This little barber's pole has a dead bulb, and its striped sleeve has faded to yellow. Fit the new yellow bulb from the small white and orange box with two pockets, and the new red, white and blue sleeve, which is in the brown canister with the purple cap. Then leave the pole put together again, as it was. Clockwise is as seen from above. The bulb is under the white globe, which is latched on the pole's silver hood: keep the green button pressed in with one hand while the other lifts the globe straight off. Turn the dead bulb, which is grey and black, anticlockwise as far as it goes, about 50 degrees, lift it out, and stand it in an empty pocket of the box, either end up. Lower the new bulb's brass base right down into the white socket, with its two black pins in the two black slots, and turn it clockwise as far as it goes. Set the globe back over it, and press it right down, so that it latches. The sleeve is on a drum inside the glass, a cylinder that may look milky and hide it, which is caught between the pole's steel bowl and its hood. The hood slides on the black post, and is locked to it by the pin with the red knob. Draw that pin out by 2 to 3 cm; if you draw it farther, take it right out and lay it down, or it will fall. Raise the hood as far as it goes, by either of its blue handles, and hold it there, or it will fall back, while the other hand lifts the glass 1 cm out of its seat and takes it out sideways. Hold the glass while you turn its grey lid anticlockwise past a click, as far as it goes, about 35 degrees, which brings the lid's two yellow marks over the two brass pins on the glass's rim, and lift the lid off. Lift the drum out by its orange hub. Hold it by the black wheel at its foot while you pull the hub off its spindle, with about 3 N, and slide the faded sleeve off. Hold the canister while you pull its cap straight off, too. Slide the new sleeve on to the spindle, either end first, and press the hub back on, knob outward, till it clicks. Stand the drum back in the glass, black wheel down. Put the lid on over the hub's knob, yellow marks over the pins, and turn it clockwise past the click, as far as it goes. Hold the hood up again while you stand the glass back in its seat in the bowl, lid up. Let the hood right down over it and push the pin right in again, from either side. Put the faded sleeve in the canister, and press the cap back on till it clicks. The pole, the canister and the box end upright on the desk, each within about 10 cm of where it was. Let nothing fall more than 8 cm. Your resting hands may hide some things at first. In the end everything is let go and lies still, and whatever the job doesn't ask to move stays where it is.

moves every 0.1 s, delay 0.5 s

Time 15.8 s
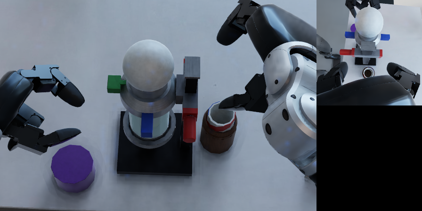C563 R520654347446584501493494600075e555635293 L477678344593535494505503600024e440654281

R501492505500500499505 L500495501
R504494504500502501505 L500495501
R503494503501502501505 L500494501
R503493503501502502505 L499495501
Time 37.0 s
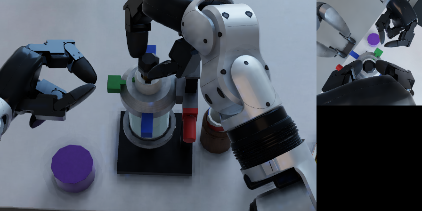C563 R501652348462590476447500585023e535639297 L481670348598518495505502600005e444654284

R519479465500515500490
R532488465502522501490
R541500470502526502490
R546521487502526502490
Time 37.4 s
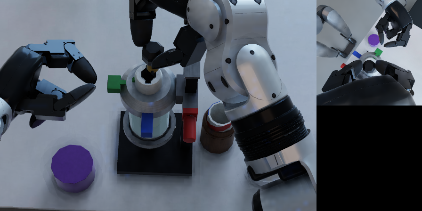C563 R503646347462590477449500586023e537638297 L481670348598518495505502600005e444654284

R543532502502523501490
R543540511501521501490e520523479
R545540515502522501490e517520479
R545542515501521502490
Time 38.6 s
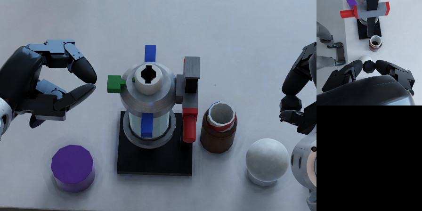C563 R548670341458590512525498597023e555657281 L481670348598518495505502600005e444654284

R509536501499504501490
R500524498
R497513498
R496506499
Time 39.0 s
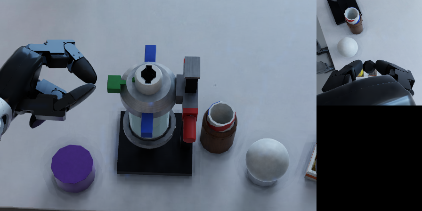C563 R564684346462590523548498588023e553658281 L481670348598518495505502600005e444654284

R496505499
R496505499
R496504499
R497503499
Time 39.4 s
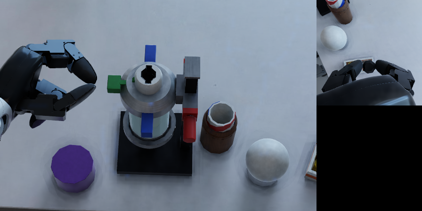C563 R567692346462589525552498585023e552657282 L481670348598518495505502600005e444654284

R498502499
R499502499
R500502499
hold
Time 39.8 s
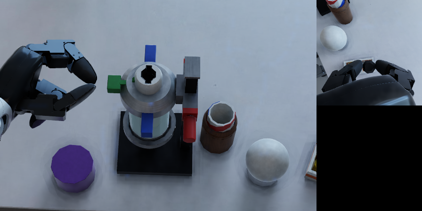C563 R566693346462589524552499586023e552657282 L481670348598518495505502600005e444654284

hold
R501508499500500499490
R501514499500500497490
R500519500
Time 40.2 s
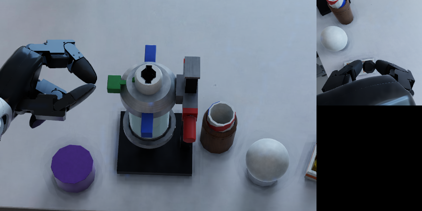C563 R566693346462589524551499586023e552657282 L481670348598518495505502600005e444654284

R501519500
R500515501
R500510501
R499505501
R499501501
hold
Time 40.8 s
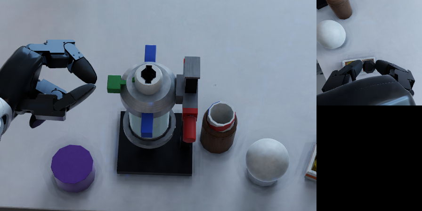C563 R566699345465591524551497586023e551657283 L481670348598518495505502600005e444654284

hold
R499501500500500501504
hold
hold
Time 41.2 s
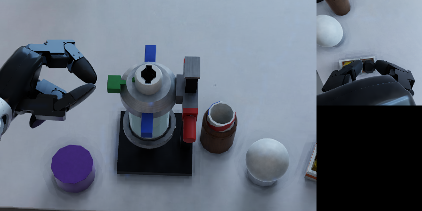C563 R566701345465591524551497586023e550656284 L481670348598518495505502600005e444654284

hold
hold
R499501499499500501514
R499501499499500501507
R500501499
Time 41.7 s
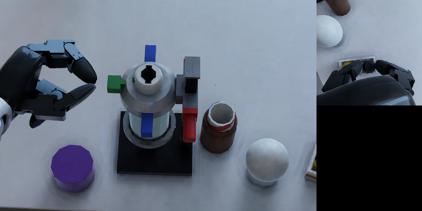C563 R566701346465591524551496586023e550656284 L481670348598518495505502600005e444654284

R500499500
hold
R500498501501500500516
R501498501501500499516
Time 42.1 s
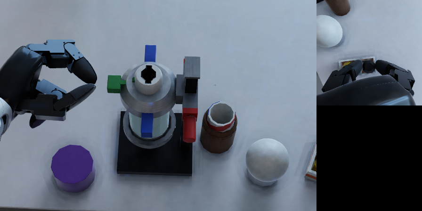C563 R566702345464590524551497586024e550656284 L481670348598518495505502600005e444654284

R501489501500500499514
R501480500500500500510
R499469491498510498500
R497462483496521496500
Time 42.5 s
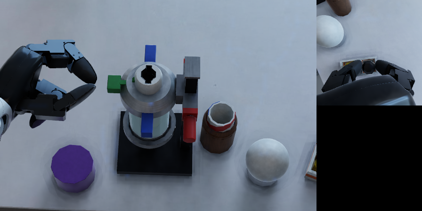C563 R566702345464590524551498586026e551656284 L481670348598518495505502600005e444654284

R495477475495532494496
R495496471494538493500
R498512473493533494500
R503514479494526494500
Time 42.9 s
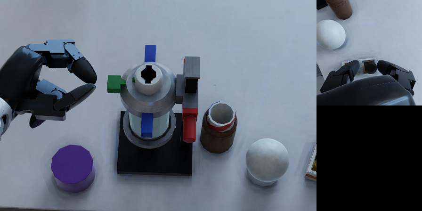C563 R566697344464590523553500585033e549658283 L481670348598518495505502600005e444654284

R505510488496514496500
R505505494498507497500
R503501499
R500500500
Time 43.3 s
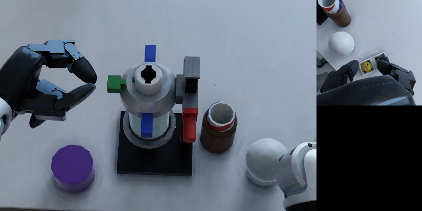C563 R561693336478594527580502559034e544661281 L481670348598518495505502600005e444654284

hold
hold
hold
hold
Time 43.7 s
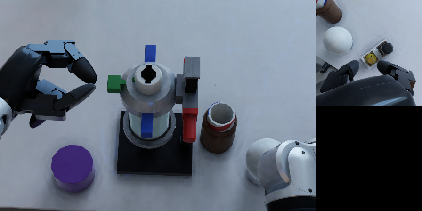C563 R562696333484595527588501548034e540661282 L481670348598518495505502600005e444654284

hold
hold
hold
R499506502
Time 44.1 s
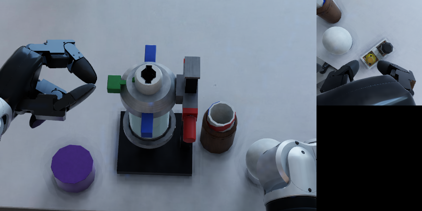C563 R562696333484595526588501548034e540661282 L481670348598518495505502600005e444654284

R498513504
R497519505
R497520504
R498513503
R498507501
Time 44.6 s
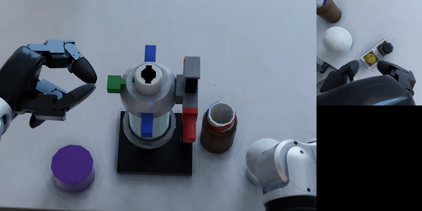C563 R562696333486595526588500548034e539660283 L481670348598518495505502600005e444654284

R499503500500500502468
R499501500500500501468
R499501500500500501479
R499501500500500501491
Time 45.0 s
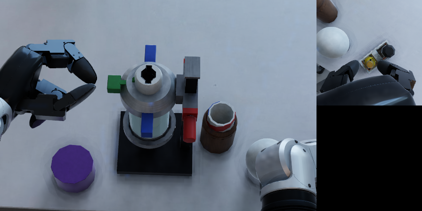C563 R561702335486596526588500548034e537659284 L481670348598518495505502600005e444654284

R499501500500500501491
R499501500500500501491
R499501500
hold
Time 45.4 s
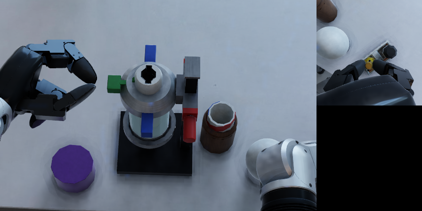C563 R561702334485596526588500548012e537659285 L481670348598518495505502600005e444654284

hold
hold
R500492500 L499498490501503496505
R500484500 L498496480502506492505
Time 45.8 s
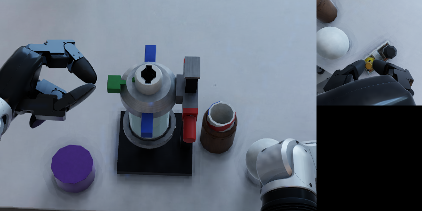C563 R561702335485595526588501548012e537659285 L481670348598518495505502600005e444654283

R501478500 L497492465503512486511
R505476500501500497491 L496488456504515482511
R504480499 L499486451505519477522
R503482499502501498491 L503483450507521473520
R496482495505501508491 L516484468507520474524
R492481491509502516491 L528487484506518477519
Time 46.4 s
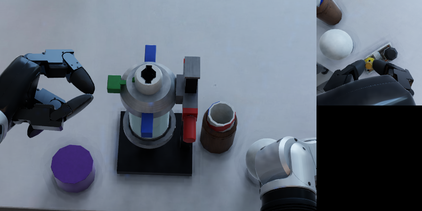C563 R560699335482595525587504549012e538659284 L480671342599511489511501599005e442656279

R483477488514501526491 L527494498503512484518
R476473488518501533491e505515479 L521501502500508489514
R475471486519501537491e500515478 L511503502499505495511
R477470485519503538491 L505503500499502498508
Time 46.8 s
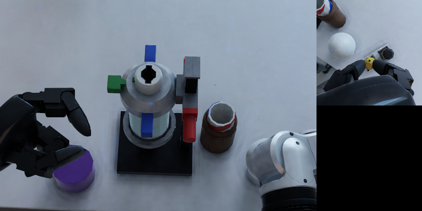C563 R559694334478594526587507549012e540660282 L482666325592484465534490593021e441660274

R479470484518503538491 L500504498499501499506
R476472483518503539491 L501502498499501499505
R475474483518502540491e474510482 L501502498499500499505
R485482489512502526491e481506488 L501501499499500499505e501501499
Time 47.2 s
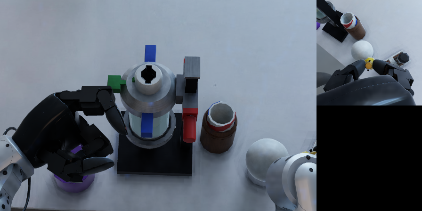C563 R550687329445573540579530553012e543665276 L491664326583471453543480588033e448662277

R500491495506503510491e494502494 L501501499500500499505e501501499
R506498498e506501497 L501501499499500500505e501501500
R502500498e506501497 L500501499500500500505e501501500
R501501498e506501497 L500500500500500500505e501500500
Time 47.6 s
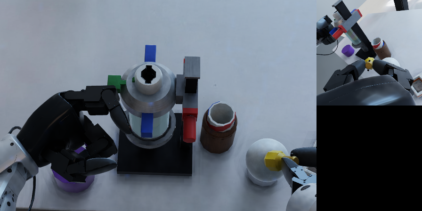C563 R541678324421530553560552560012e540669270 L491664326583471453543480588034e450662278

Re505501497 Le501500501
Re505501498 Le500500500
R491493494506500514491
R490493494506500514491e490502493 Le500500500
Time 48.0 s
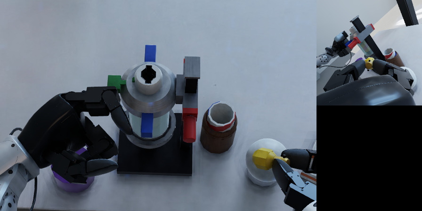C563 R540676323420520557557554562012e537670268 L491665325583470453543481588035e450662278

R495494496504501509491e494502495 Le500500500
R501497500e504501499 Le500500500
Re505501499 Le500500500
Re505501498 Le500500500
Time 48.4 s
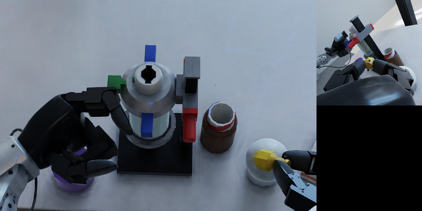C563 R540676322420516557555555562012e537670267 L491665325583470453543481588035e450662278

Re503501498 Le500500500
hold
hold
hold
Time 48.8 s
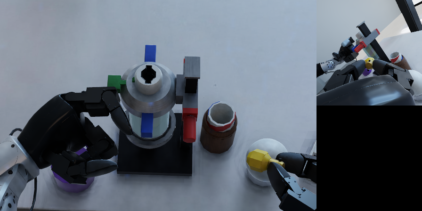C563 R538674322419507558551557564012e536671265 L491665325583470453543481588035e450662278

hold
Re501500499 Le500500500
hold
hold
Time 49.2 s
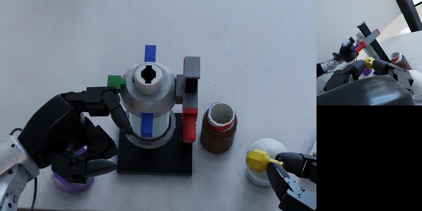C563 R538674321419507558551557564012e536671265 L491665325583470453543481588035e450662278

hold
hold
R494495499504492504491 L505497496505491500500
R488489499508485508491 L509495493510482501500
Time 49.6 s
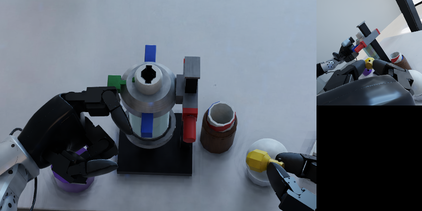C563 R538675321419507558551557564012e537671265 L491665325583470453543481588035e450663276

R480482498512476513491 L515489488517472501500
R475479497514470516491 L519484487522467502500
R472476497517467518491 L521483485524464503500
R471475498518465519491 L522482485524464503500
R472474497517466519491 L519485486521469503500
R473475497517466518491 L516488487518474503500
R477479497514472515491 L510494491511486503500
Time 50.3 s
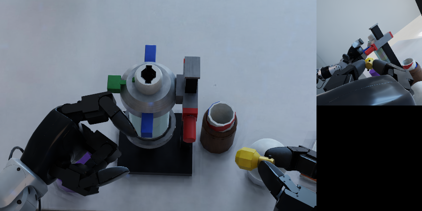C563 R532670321408490537527553580012e539670266 L495663323594475477515468594035e450667267

R482483498512477513491 L506498493505495502500
R490490498507487508491 L504500495
R495495499503494504491 L504500495
R499497500501498502491 L504501495
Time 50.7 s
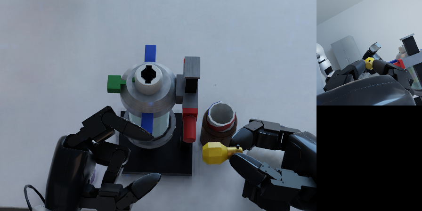C563 R522661321406467493481535592012e540669270 L500658319597479511479447582035e455671258

R499497500 L503501495
R499497500 L502501497
R499497500 L501501498
R499497500
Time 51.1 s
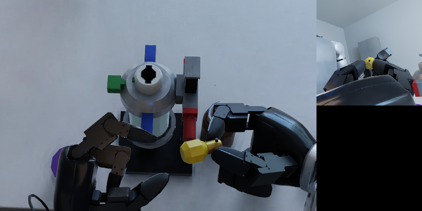C563 R518657321413459473461523589012e540667274 L501657319597480516475443578035e457672256

R500498500
R500499500
hold
hold
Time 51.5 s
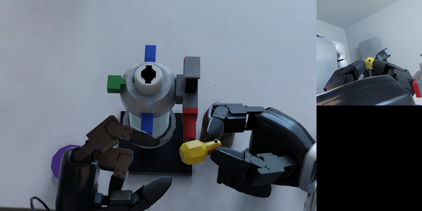C563 R518657321413459472460523589012e540667274 L502658318597480515476443578035e457672255

L503498503500504498500
L506496506500509496500
L512496506499508496500
L517496505499504497500
L519496503
L520497503
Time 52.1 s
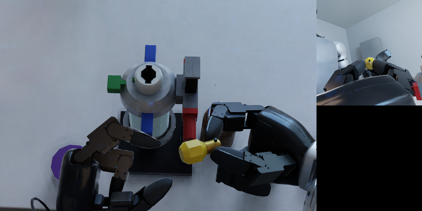C563 R517657321414458471460522589012e540667274 L502657318597480514477442578035e457672256

L512499502
L506500502
L502500501499500501463
L502499501499500500463
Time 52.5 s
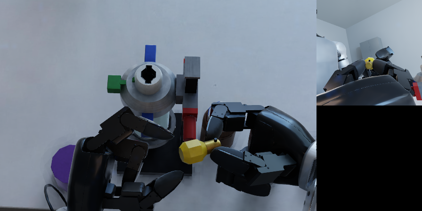C563 R517657321414458471460522589012e540667274 L507655319597475507480443580035e459672259

L502498501500500500475
L501499501500500500479
L501499500500500500479
L501499500500500500479
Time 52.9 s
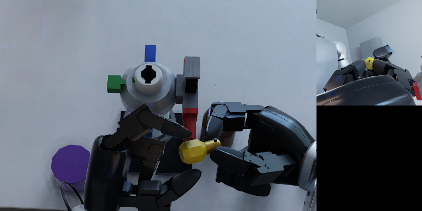C563 R517657321414458471460522589012e540667274 L510655319597476507480444580026e461672260

hold
hold
hold
hold
R499500500500500500514
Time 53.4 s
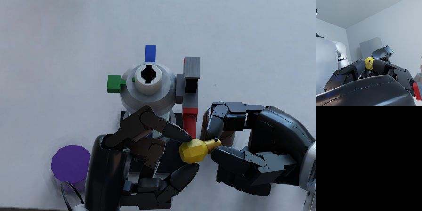C563 R518657321414458471460522589012e540667274 L510655320597477507480444580024e461672260

hold
R500500500500500500508
hold
R501500500500500500514
R501500500500500500514
R501500501500500500512
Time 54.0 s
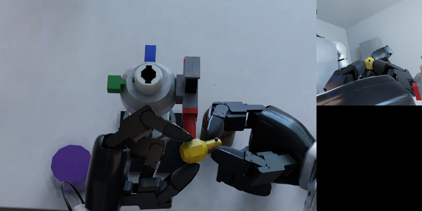C563 R517657321414458471460522589014e539667274 L510655320597477508480444580024e461672260

R501500501500500499509
R501500500500500500507
R500500500500500500506
R500500500500500500505
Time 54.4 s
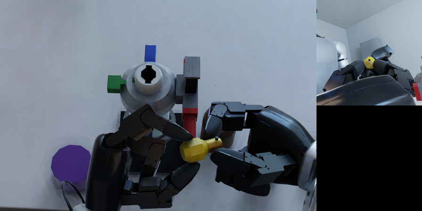C563 R517657321414458471460522589019e539667274 L510655320597477508480444580024e461672260

R500500500500500500505
R508504503500500500506
R515508506500500500506
R522511509500500500506 L499500501
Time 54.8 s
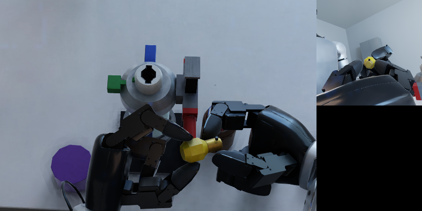C563 R518657321414458471460522589022e540666275 L510655320597476508480444580024e461672260

R524512509500500501505 L498499501499500502490
R516508506500500501505 L494496505496499510490
R508503503501500501505e511498500 L489493509492499517490
R502500501501500500505e508499499 L482489516487497526490
R500500500500500500505 L478487520484496532490
R499501500499500500505 L478487524482495535490
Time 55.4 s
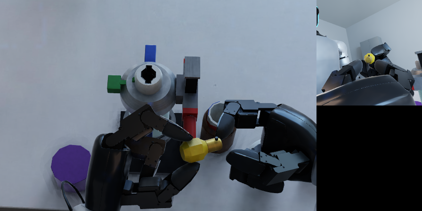C563 R524660323414459471459523589023e543665276 L510655320597477508480444580024e460672261

R501501500499501500505 L480490527481494536490
R501501500500501500505 L483495529480492536490
R501501500500501500505 L484499530480492536490
R500500500500500500505 L486505532480491537490
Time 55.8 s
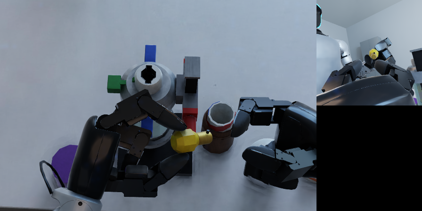C563 R526661324414459470459521589023e547664276 L506652324599509508497448586024e454668266

R500499500500500500505 L486506536480490537490
R500499500500500500505 L486507536480490536490
R500499500500500500505 L485506536481490535490
R500500500500500500505 L485513526486491525490
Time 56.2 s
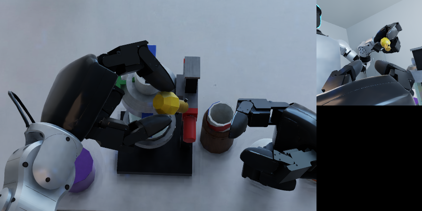C563 R526661324414458471459522589023e547664276 L502646332585553505515467593024e449655284

R500500500500500500505 L488516518492493514490
R501500500500500500505 L491511510497495505490
R500500500500500500505 L495498508500497501490
R500500500500500500505 L496492506502497499490
